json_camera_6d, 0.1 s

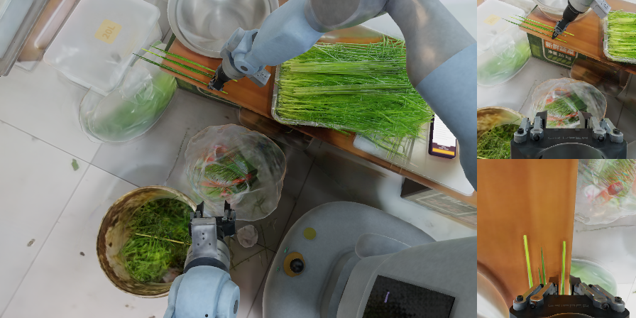R -90 -234 1087, -42 7 90, -42 87 -27, 17. L -55 101 776, -2 -36 93, 100 -4 1, 49. Camera 1010, 0 -24 -97
{"right": {"position": [-0.090, -0.234, 1.087], "rotation": [0.803, 0.493, 0.334, -0.420, 0.867, -0.268], "gripper": 0.017}, "left": {"position": [-0.055, 0.101, 0.776], "rotation": [-0.031, -0.934, -0.356, 0.999, -0.036, 0.007], "gripper": 0.049}}

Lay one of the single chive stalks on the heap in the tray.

{"right": {"position": [-0.090, -0.235, 1.089], "rotation": [0.805, 0.492, 0.332, -0.420, 0.867, -0.267], "gripper": 0.016}, "left": {"position": [-0.055, 0.101, 0.776], "rotation": [-0.030, -0.934, -0.356, 0.999, -0.035, 0.008], "gripper": 0.050}}
